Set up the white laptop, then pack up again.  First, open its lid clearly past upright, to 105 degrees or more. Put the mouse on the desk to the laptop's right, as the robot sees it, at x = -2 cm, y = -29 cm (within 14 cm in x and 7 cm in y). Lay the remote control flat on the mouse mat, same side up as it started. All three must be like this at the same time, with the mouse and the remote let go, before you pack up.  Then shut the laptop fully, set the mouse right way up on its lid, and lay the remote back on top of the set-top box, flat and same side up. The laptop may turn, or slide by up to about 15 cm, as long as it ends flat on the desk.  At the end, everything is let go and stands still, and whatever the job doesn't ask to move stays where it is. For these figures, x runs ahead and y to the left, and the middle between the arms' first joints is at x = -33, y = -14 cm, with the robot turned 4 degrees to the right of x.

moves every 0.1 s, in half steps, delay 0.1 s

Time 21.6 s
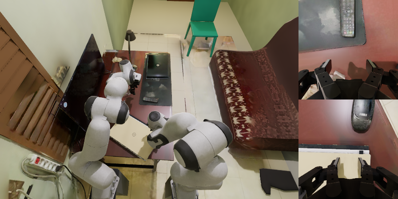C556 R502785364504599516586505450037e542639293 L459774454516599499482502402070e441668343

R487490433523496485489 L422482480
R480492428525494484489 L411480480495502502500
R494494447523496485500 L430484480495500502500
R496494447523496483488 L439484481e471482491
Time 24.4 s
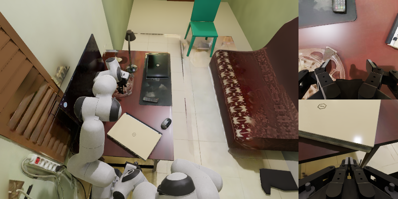C556 R470795308516575564596503473002e522652244 L437769451516599497481500402070e432663341

R528516517512508490498
R531514520510510491498
R531512525510510491498
R533510525510510491498
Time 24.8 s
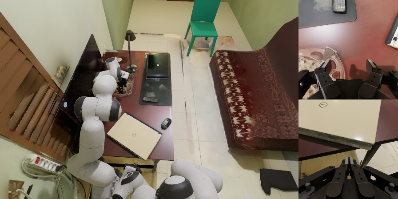C556 R470796306516574565596503473002e521654242 L437769451516599497481500402070e432663341

R531510525508510490498
R532510523508510490498
R526510521507508492498
R515506516504504495498
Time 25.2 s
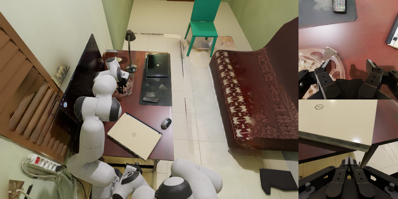C556 R472797308520572566595501470002e520655241 L437769451516599497481500402070e432663341

R507502509
hold
R497500497
R498500495
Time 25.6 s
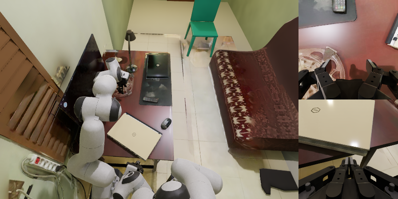C556 R474797310522570568595500469002e519657239 L437769451516599497481500402070e432663341

R498500495
R500500496
R501500496
R501500496
R501500496
R501500496
R501500496
R510506508
R518510522
R523512530
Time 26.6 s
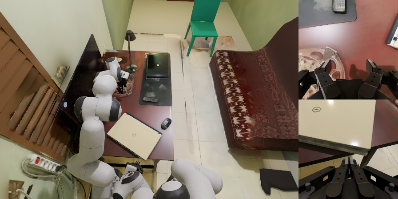C556 R473797310522570568595500469002e519657239 L437769451516599497481500402070e432663341

R527512536
R527510538
R522508538
R518502537504496500498
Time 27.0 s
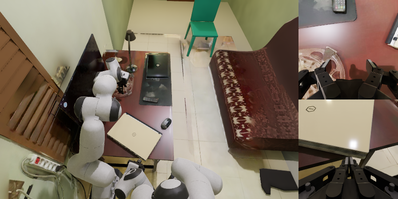C556 R476799313523572565595500467002e517657240 L437769451516599497481500402070e432663341

R516494536506494500498
R513482533507494498498
R510472529507494498498
R509450527507494498498
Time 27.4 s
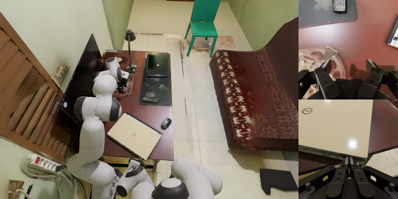C556 R478799315523573564594500467002e518656240 L437769451515599497481500402070e432663342

R512428530507494498498
R513412533508494496498
R519404535506496496498
R519430530504498495498
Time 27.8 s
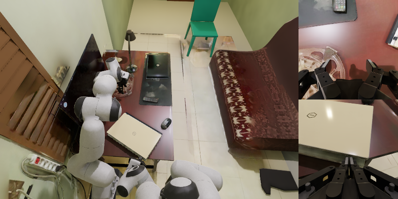C556 R478791316521572566595501469002e524652241 L437769451515599497481500402070e432663342

R515456527504498495498
R511482521507498494498
R511496517508498495498
R509502516508498495498
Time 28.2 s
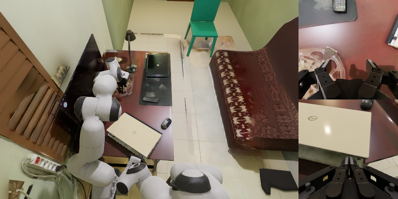C556 R479785317521574564595501468002e531648246 L437769451515599497481500402070e432663342

R506508513508498495498
R502510511510498497498
R498506512509496499498
R493500512508496501498
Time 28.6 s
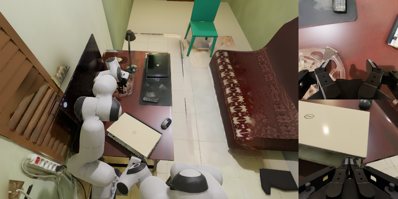C556 R480787317523573564595498468002e529648246 L437769451515599497481500402070e432663342

R491496514510498502498
R491494514510498502498
R491494514510498502498
R491494514510498502498
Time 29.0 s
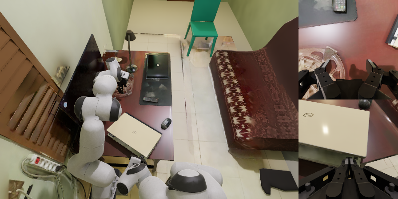C556 R480788317523573564595498468002e528648246 L437769451515599497481500402070e432663342

R493492514510496502498
R495494513508498501498
R497496507506498500498
R499498504
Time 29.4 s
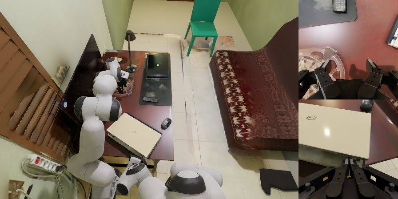C556 R480787318522571567595499469002e528649245 L437769451515599497481500402070e432663342

Re500498504
Re501496509
hold
hold
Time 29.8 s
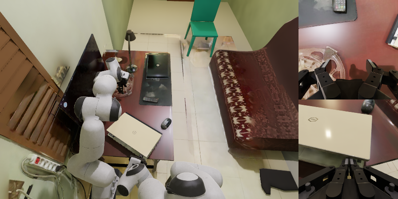C556 R479787319521570568595500470002e527650244 L437769451515599497481500402070e432663342

hold
R506518507
R510536512
R517534517
R517524517497500503498
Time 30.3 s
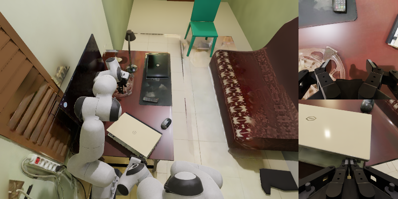C556 R480789320523570568595499469002e525650244 L437769451515599497481500402070e432663342

R513496516
R512476509
R515454510494498504498
R520436516488498504498e589448546
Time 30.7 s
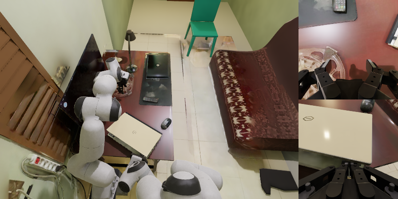C556 R481789322522571567595500469002e525650245 L437769451515599497481500402070e432663342

R531410526479500505498
R543392533469500503498
R555382548463498503498e675472512
R562370562459498506498e681492489
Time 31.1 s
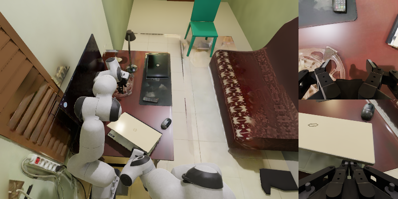C556 R482777327519575563595502469002e539644249 L437769451515599497481500402070e432663342

R572364580458498510498e673506477
R565390567471498510498e640514467
R569392573472498513498e624522465
R564416564474496514498
